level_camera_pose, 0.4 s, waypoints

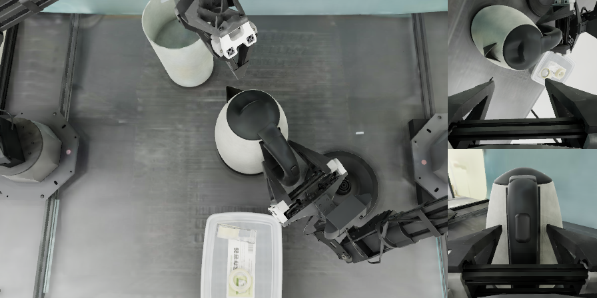R 75 649 139, -61 -16 78, 78 3 62, 54. L -17 494 258, 27 89 -37, 49 -46 -74, 64. Camera 804, -5 97 24, 100 5 0
R519662285439484578578503562054 L496623315527589463549454426064

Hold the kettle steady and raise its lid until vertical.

R519660285438493579579502562056 L496628314528589464552454428064
